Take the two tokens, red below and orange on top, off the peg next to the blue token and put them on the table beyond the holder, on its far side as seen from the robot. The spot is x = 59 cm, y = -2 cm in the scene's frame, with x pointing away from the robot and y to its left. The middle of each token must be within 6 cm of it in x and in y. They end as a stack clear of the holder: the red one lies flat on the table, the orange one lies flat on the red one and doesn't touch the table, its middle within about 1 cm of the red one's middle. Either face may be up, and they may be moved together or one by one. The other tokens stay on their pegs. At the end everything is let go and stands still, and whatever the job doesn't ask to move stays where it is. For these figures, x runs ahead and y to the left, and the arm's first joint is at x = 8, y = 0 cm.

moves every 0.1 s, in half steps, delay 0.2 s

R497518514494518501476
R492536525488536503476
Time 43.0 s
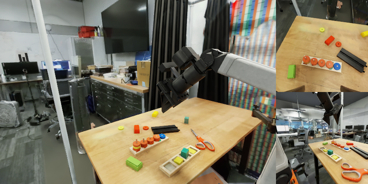C515 R531556385449568553571498571074

R485568547478566504489
R480602562466590501508
R476630578458608500500
R476632584456618502500
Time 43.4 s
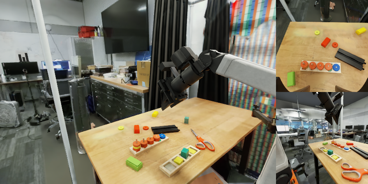C515 R529559390459569560585505553049

R480614578463620506500
R481598576471618509500
R484588565479606510500
R486584561483598510500
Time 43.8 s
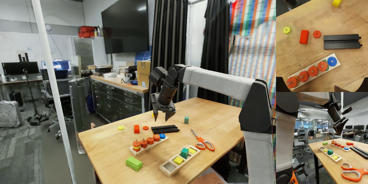C515 R524578400494584554600508499048

R494576544485580507500
R497568534487566505500
R500552522492546503500
R502540516494534501500
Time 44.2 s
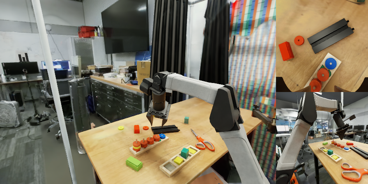C515 R521588406512589545591509459048

R505532511496522498500
R507530511496514496500
R507530509495510493500
R507532509495506493500
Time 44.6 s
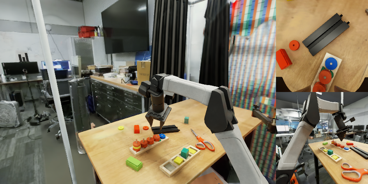C515 R520589408514589543585512448048

R507532509495506493500
R509532507493504491500
R507530507495504491500
R506520503497502494500
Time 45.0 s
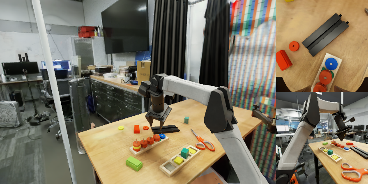C515 R520590408515589543584511447048

R504506500
hold
hold
hold
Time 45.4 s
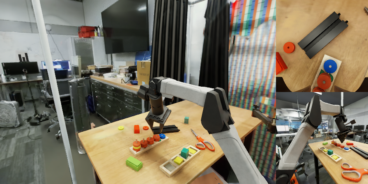C515 R521593409518589541584508446048

hold
hold
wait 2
R500494500
R500494500
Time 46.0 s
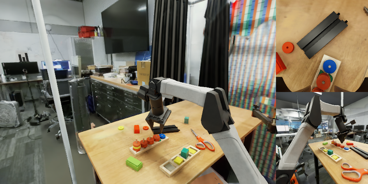C515 R521594409519590540584506446048

R498492500
R500504500498502500500
R498516500496504498500
R498532502492506495500
R498548502489506491500
R496560504487504489500
